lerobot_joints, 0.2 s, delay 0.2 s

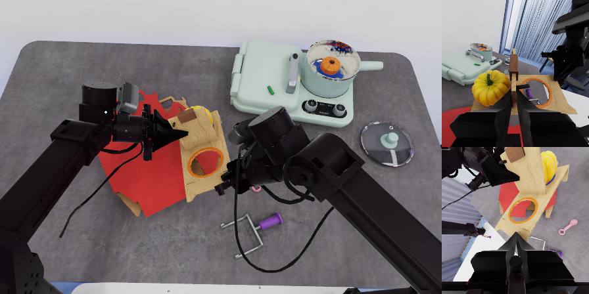R joints 40 85 90 -61 -18 14, 254 -32 253, 19 58 -79, 54 -73 -41, 0. L joints -11 99 78 -19 69 21, 367 59 240, 7 -97 -24, -95 -14 29, 5. Camera 0 2 850, 48 -4 -88, -2 -100 3
{"right_j1.pos": 39.8, "right_j2.pos": 85.0, "right_j3.pos": 89.6, "right_j4.pos": -60.6, "right_j5.pos": -18.1, "right_j6.pos": 14.3, "right_grip.pos": 0, "left_j1.pos": -11.4, "left_j2.pos": 98.6, "left_j3.pos": 77.5, "left_j4.pos": -18.6, "left_j5.pos": 69.5, "left_j6.pos": 20.7, "left_grip.pos": 6}

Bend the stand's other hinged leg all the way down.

{"right_j1.pos": 42.1, "right_j2.pos": 76.2, "right_j3.pos": 74.3, "right_j4.pos": -45.3, "right_j5.pos": -10.9, "right_j6.pos": 22.9, "right_grip.pos": 0, "left_j1.pos": -11.4, "left_j2.pos": 98.5, "left_j3.pos": 77.7, "left_j4.pos": -17.6, "left_j5.pos": 69.5, "left_j6.pos": 20.0, "left_grip.pos": 0}
